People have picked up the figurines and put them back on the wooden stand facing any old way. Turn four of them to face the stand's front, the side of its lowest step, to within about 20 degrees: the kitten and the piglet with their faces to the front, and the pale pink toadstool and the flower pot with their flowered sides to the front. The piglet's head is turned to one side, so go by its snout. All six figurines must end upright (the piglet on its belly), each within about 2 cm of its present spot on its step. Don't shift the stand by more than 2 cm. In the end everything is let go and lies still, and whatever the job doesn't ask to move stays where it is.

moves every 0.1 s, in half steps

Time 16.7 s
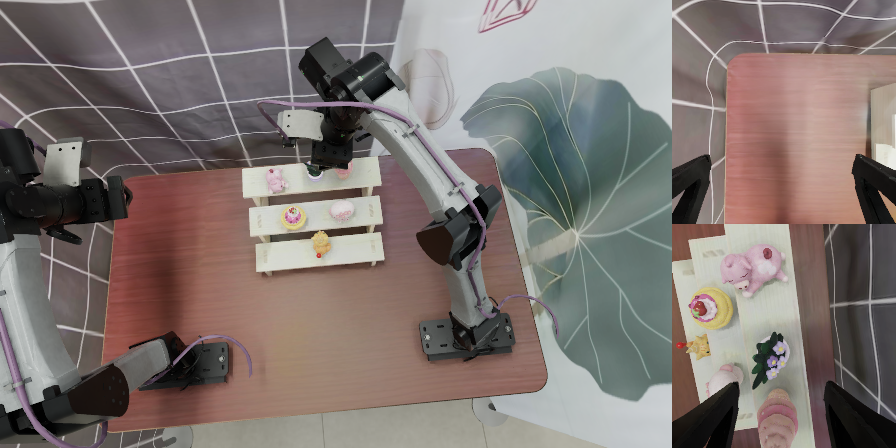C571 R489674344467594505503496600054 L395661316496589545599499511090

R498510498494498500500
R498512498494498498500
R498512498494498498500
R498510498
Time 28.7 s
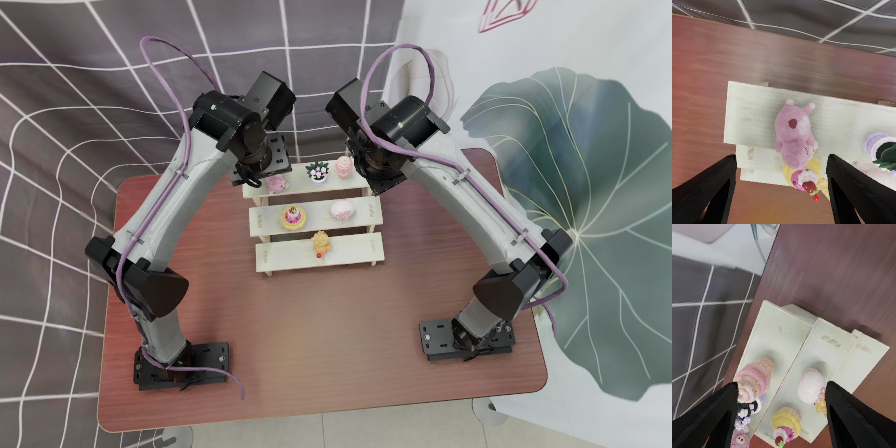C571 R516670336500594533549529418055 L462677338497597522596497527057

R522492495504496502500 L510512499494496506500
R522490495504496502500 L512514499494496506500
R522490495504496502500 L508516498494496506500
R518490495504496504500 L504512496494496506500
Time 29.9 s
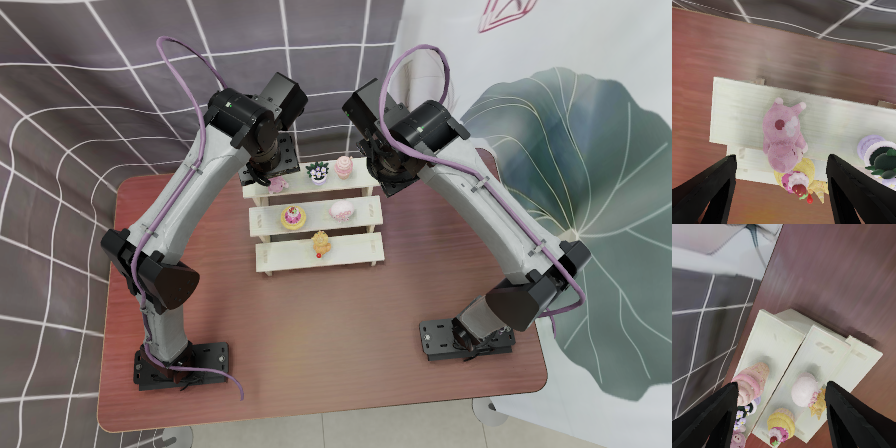C571 R520669335498594535550531419055 L464680338495598519596499529057

hold
hold
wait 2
L498520504
L498534508498500502500
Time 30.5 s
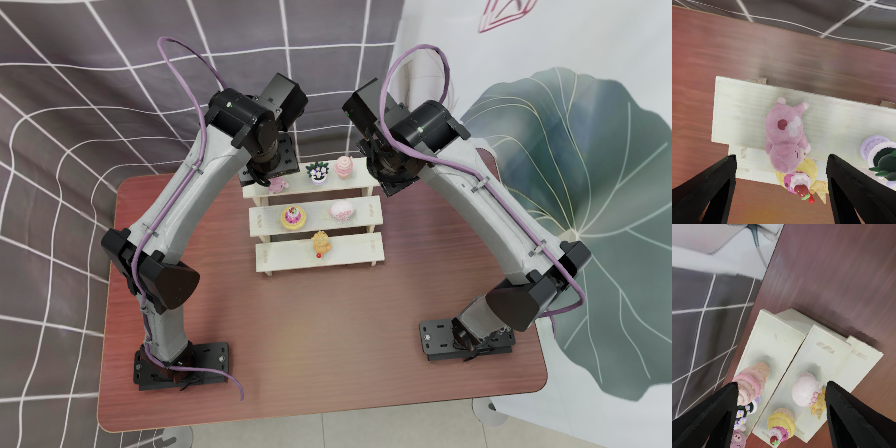C571 R520669335497594535550531420055 L464680338494598519596500529057

L496546508
L501528510
L501526512
L503518512
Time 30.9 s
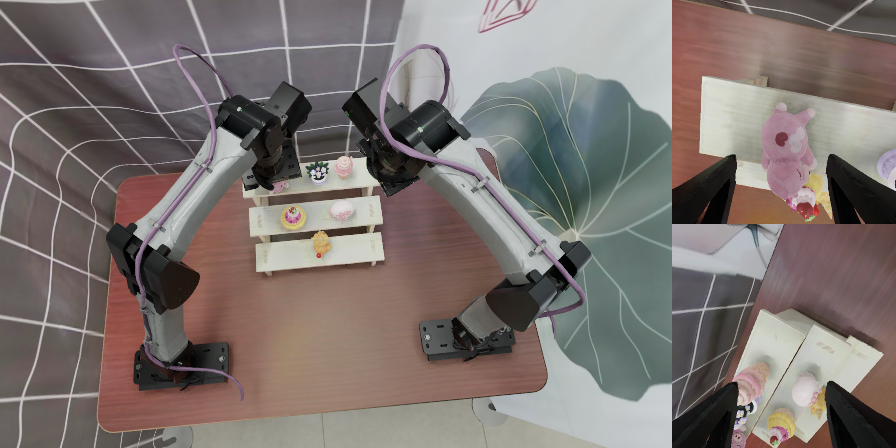C571 R520669335497594535550531420055 L464687338492598516596503529057

L501520510
L498518508
L496514508
L496512508
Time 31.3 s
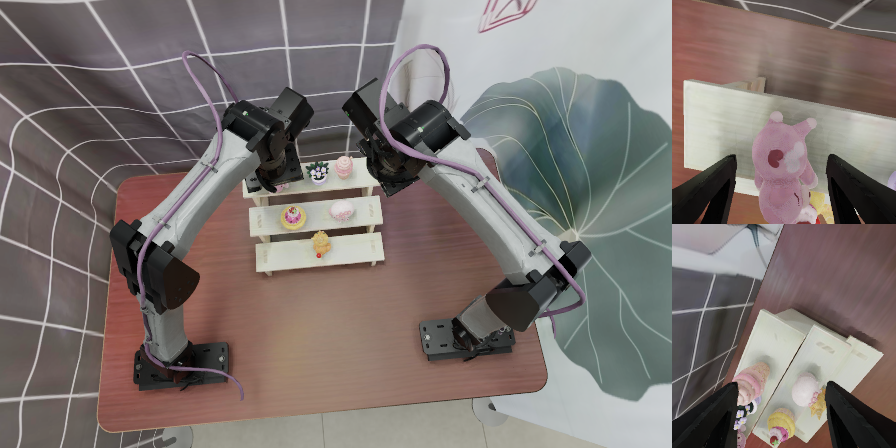C571 R520669335497594535550531420055 L464691339492598516596503529057

L494508508506502496500
L494504508506502496500
L496496506506502496500
L496494504
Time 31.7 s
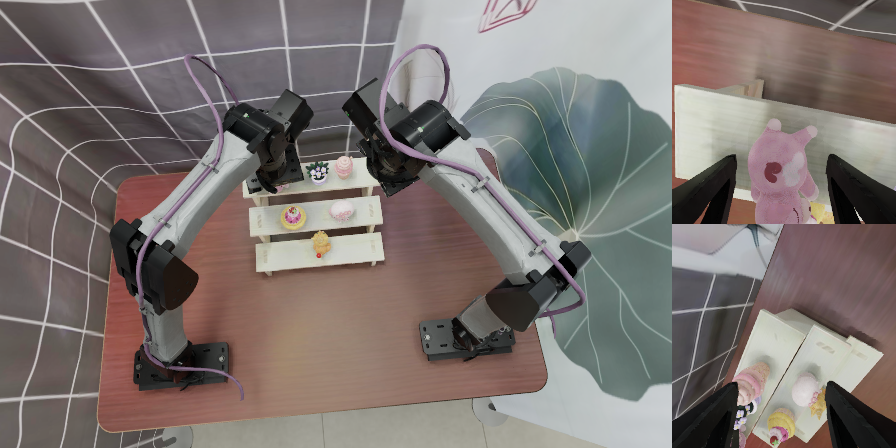C571 R520669335497594535550531420055 L464693340492598517596503529057

L494496504
L494494502
L494494502
L494494502
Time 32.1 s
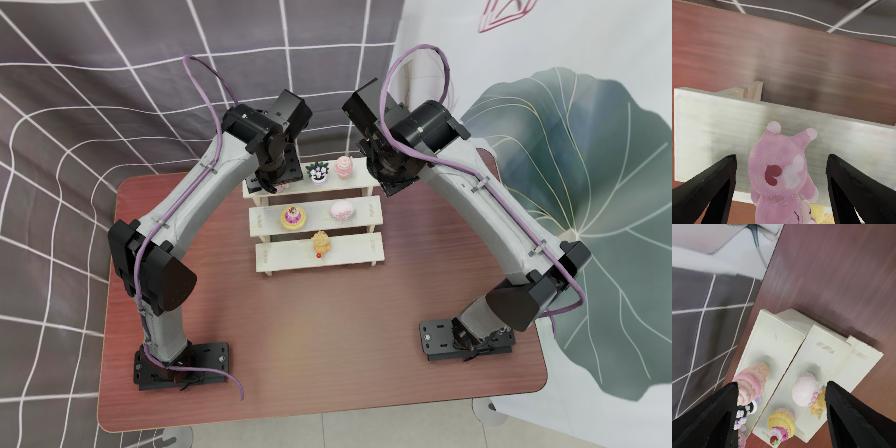C571 R520669335497594535550531420055 L464693340493598517596502529057

L496494500
L498494498
L500494498
L500494496
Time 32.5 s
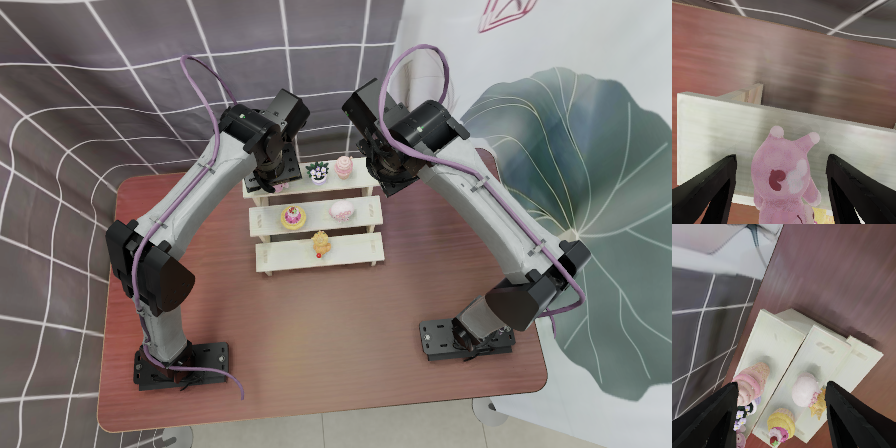C571 R520669335498594535551531420055 L464693340493598518596501529057

L500496496
L500496496
L502496498
L502496498
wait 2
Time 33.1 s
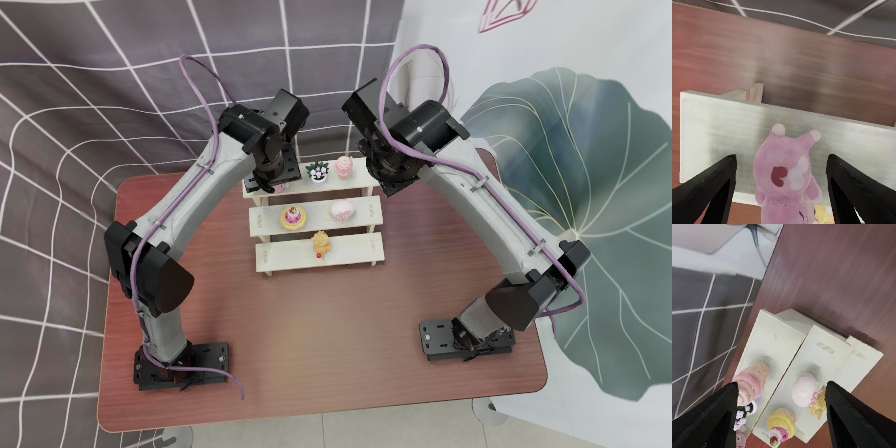C571 R520669335498594535551531420055 L464692340494598518596501529057

L502498502500500500471
L502498502500500500471
L502498502500500500485
L502498502500500500493
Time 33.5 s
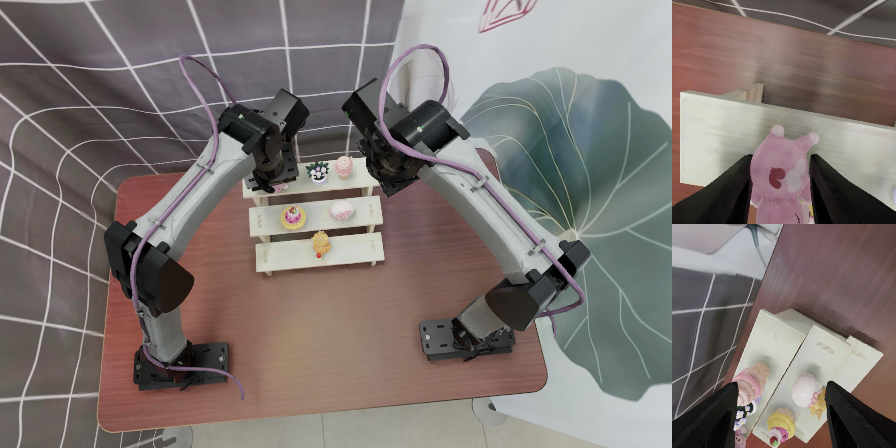C571 R520669335498594535551531420055 L464692340494598518596501529035

L502498502500500500494
L502498502500500500494
L502494500
L500490500
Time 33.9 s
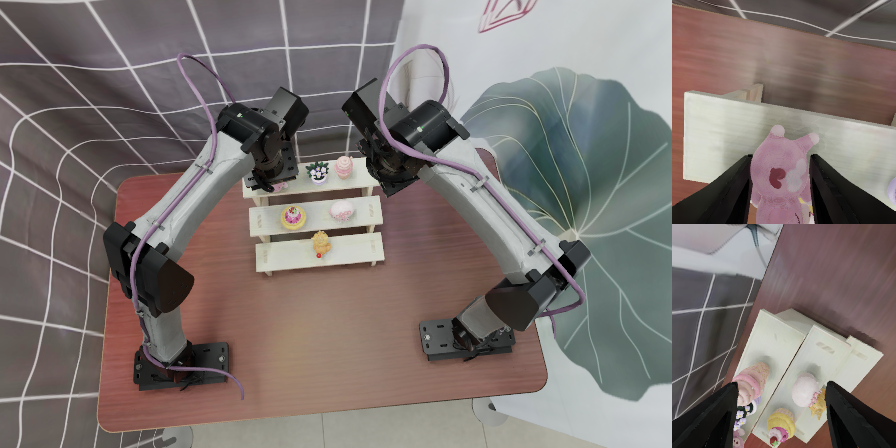C571 R520669335498594535551531420055 L464691340494598519596500529035

L510490497
L516494495
L520502493
L518512493494498504490
